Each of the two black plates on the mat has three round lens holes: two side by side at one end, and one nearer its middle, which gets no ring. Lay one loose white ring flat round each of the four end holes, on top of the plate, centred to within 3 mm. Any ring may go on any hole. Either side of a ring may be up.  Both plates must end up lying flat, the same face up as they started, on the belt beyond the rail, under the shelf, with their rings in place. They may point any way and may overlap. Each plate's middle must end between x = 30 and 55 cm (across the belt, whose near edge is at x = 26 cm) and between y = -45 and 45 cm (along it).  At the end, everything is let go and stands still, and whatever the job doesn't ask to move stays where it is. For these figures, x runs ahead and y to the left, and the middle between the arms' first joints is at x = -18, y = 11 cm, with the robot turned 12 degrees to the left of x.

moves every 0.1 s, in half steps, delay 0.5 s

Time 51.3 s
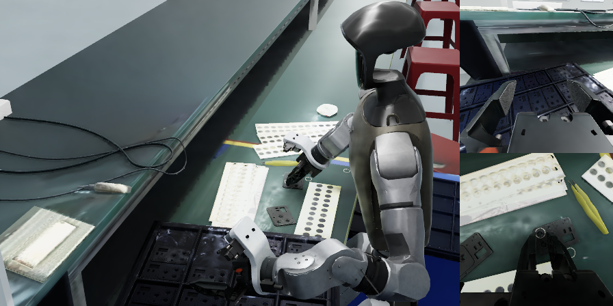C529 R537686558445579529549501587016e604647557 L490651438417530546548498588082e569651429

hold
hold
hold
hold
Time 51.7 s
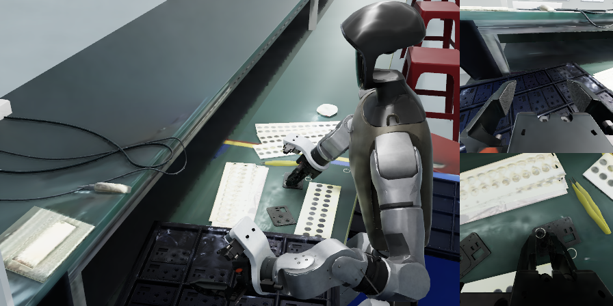C529 R537686558445578529549501587016e605648556 L490651438417530546548498588082e569651429

R500496500500500500510
R500490500500500500510
R502484499500502500507
R500478500501504502500
R504464514501512502500
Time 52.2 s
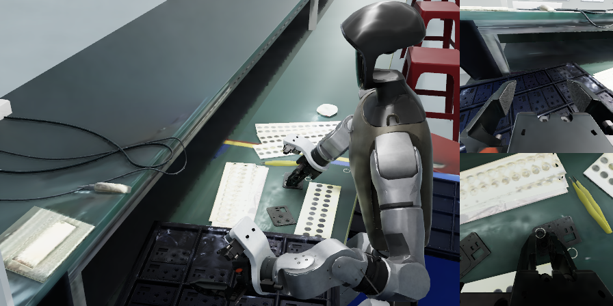C529 R537687558446579529549501587016e605648556 L490651438417530546548498588082e569651429

R506450529502520503500
R519458568502530503500
R529474599502538503500
R536488623504544502500
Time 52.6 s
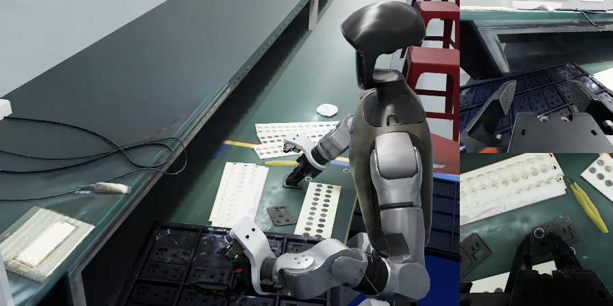C529 R537685558446578531550501586026e605647557 L490651438417530546548498588082e569651429

R533492629504546507500
R535492633506546506500
R537494632506546506500
R533496622505542504500
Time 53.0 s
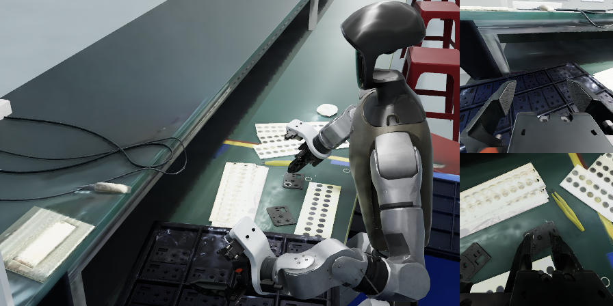C529 R541679568452578540563499577026e606645558 L490651438417530546548498588082e569651429

R532498613505538504500
R522510584505530504500
R515520561503526505500
R509520534504518502500
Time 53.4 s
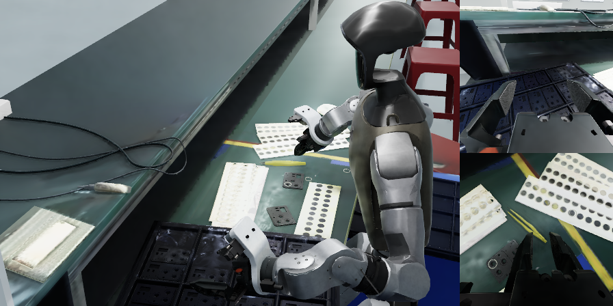C529 R547679589463576553581499558026e609641559 L490651438417530546548498588082e569651429

R507518519503512501500
R502506511503506501500
R499498510
R498494508
